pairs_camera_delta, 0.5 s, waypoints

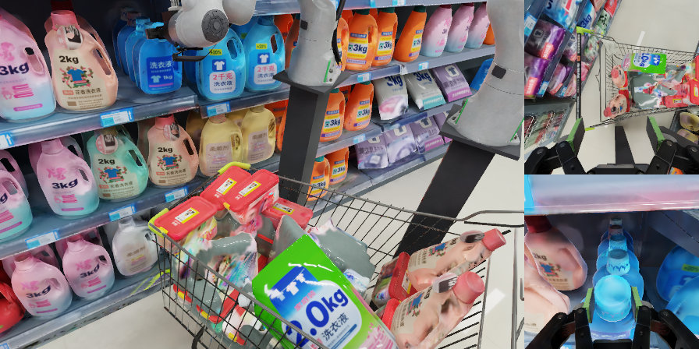R -313 -435 1025, -60 -28 75, 79 -32 52, 53. L 514 -235 455, -34 92 21, -84 -40 37, 88. Camera 1454, 8 -79 -61

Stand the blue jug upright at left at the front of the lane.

R: position x=-16 y=-18 z=+19 rotation rx=+5.4 ry=-1.9 rz=+3.7 grip=-39 | L: grip=+1
